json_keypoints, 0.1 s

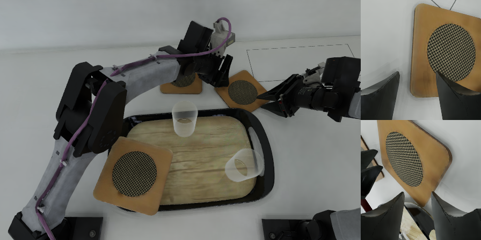R 376 -260 40, 55 44 -71, -46 -54 -70, 38. L 467 -134 29, 29 -77 -57, -75 -55 36, 51. Camera 72 1 576, 40 1 -92, 1 -100 -1
{"right": {"points": [310.0, -313.4, 125.0, 389.8, -244.8, 60.5, 363.0, -275.9, 20.1]}, "left": {"points": [432.2, -41.6, 97.6, 439.8, -153.2, 41.5, 493.5, -113.9, 15.8]}}

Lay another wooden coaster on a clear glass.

{"right": {"points": [301.3, -310.3, 107.4, 376.6, -241.0, 38.3, 346.8, -272.2, -0.9]}, "left": {"points": [430.6, -42.5, 84.5, 438.9, -153.1, 26.6, 492.0, -113.1, 1.4]}}
